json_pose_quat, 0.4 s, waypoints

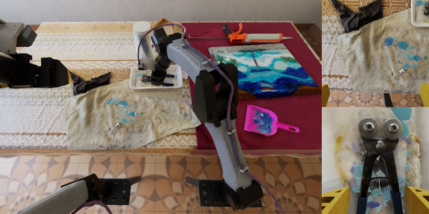R 496 48 36, 15 35 -92, 99 -9 13, 54. L 272 308 301, 45 5 -89, 5 -100 -3, 93. Camera 69 8 552, 45 1 -89, 1 -100 -1
{"right": {"position": [0.496, 0.048, 0.036], "rotation": [0.076, -0.716, -0.670, -0.178], "gripper": 0.054}, "left": {"position": [0.272, 0.308, 0.301], "rotation": [0.019, -0.972, -0.022, -0.232], "gripper": 0.093}}

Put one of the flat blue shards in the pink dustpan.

{"right": {"position": [0.438, 0.076, 0.093], "rotation": [0.077, -0.874, -0.454, -0.156], "gripper": 0.049}, "left": {"position": [0.275, 0.366, 0.304], "rotation": [0.008, -0.971, -0.005, -0.240]}}
